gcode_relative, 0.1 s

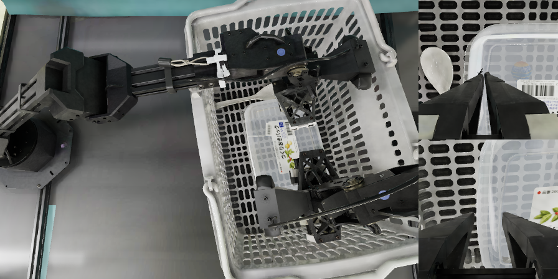R -100 -152 113, 11 13 -99, 98 17 13, 20. L 87 -148 115, 5 -24 -97, -98 -19 -1, 0. Camera -135 1 684, 24 4 -97, 2 -100 -4

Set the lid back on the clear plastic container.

T1 G91 G1 X0.2 Y0.1 Z0.4 A0.0 B0.0 C0.0 S0.0
T2 G91 G1 X0.8 Y-0.3 Z-4.7 A0.0 B0.0 C-0.2 S0.0
